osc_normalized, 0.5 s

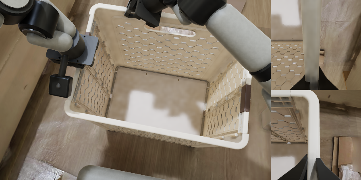R 500 125 554, 26 64 -73, 95 -3 31, 8. L 368 217 499, 28 0 -96, 3 100 1, 4. Camera 34 24 986, 49 9 -86, 18 -98 0

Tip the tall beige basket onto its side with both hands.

[-0.222, 0.217, -0.014, -0.025, -0.554, -0.046, 1.00, -0.037, 0.238, -0.293, -0.023, -0.417, -0.060, 1.00]
